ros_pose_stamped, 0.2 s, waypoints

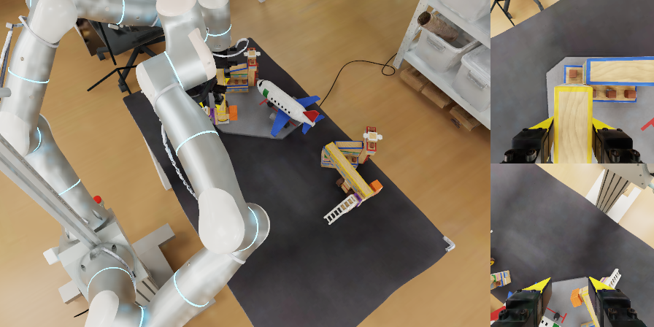R 525 80 308, 11 -11 -99, -57 81 -15, 46. L 687 308 107, 0 -1 -100, 86 -51 0, 39. Camera 181 -611 1260, 28 41 -87, 83 -56 0
right_pose: {position: {x: 0.5245, y: 0.0804, z: 0.3077}, orientation: {x: -0.303, y: 0.950, z: -0.069, w: 0.034}}
right_gripper: {position: 0.0456}
left_pose: {position: {x: 0.6867, y: 0.3082, z: 0.1067}, orientation: {x: 0.869, y: 0.495, z: -0.003, w: 0.002}}
left_gripper: {position: 0.0389}

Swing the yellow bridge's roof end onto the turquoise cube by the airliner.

right_pose: {position: {x: 0.5248, y: 0.0804, z: 0.3080}, orientation: {x: -0.302, y: 0.950, z: -0.068, w: 0.034}}
right_gripper: {position: 0.0469}
left_pose: {position: {x: 0.6570, y: 0.2571, z: 0.1080}, orientation: {x: 0.868, y: 0.497, z: -0.002, w: 0.000}}
left_gripper: {position: 0.0387}
